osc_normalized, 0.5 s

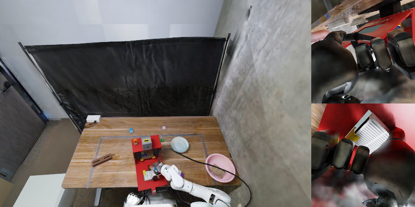R 354 -14 96, -24 27 -93, -96 -19 19, 64, tips -3 -121 247, -4 -201 248, 13 -140 144, 30 -147 140, 45 -146 122. L 223 47 70, 53 -66 -53, 73 3 69, 13, tips -36 147 235, -37 168 234, -17 145 148, 0 151 137, 18 158 128. Camera -85 -9 1340, 71 -4 -71, -5 -100 1

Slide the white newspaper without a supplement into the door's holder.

[0.041, 0.005, -0.006, 0.000, 0.000, 0.000, 0.55, 0.000, 0.000, 0.000, 0.000, 0.000, 0.000, 0.000, 0.000, 0.000, 0.000, 0.000, 0.000, 0.000, 0.000, 0.000, 0.003, -0.002, 0.001, 0.000, 0.000, 0.000, 1.00, 0.000, 0.000, 0.000, 0.000, 0.000, 0.000, 0.000, 0.000, 0.000, 0.000, 0.000, 0.000, 0.000, 0.000, 0.000]
